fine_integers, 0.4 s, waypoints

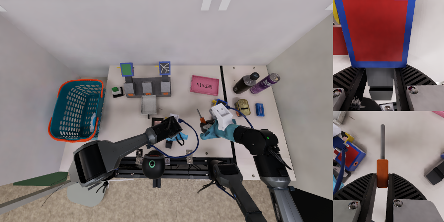R 205 -203 154, 32 33 -89, 42 -89 -18, 16. L 152 -42 22, -10 -1 -100, -20 -98 3, 36. Camera 111 -27 698, 28 1 -96, 1 -100 -1
20516,-20297,15384,-27634,-5618,-5685,1562,15221,-4172,2216,31058,-3220,-1478,3594

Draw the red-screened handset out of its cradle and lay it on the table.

20614,-20314,15419,-27670,-5635,-5573,0,15113,-3272,1937,31316,-3347,-1788,5640
